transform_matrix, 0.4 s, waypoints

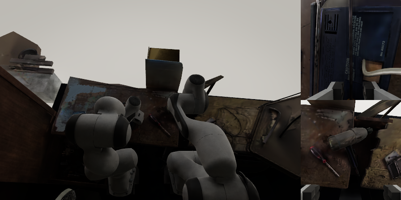R 326 -206 313, 0 -1 -100, -2 -100 1, 78. L 324 165 108, -2 25 -97, -37 -90 -23, 24. Camera -110 12 1247, 45 -1 -89, -1 -100 0
right matrix: 1.000 -0.016 -0.001 0.326 -0.016 -1.000 -0.005 -0.206 -0.001 0.005 -1.000 0.313; gripper: 0.078
left matrix: 0.930 -0.367 -0.017 0.324 -0.351 -0.901 0.254 0.165 -0.108 -0.231 -0.967 0.108; gripper: 0.024

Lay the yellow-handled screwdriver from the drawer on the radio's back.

left matrix: 0.909 -0.377 -0.176 0.326 -0.306 -0.892 0.333 0.169 -0.283 -0.249 -0.926 0.203; gripper: 0.078
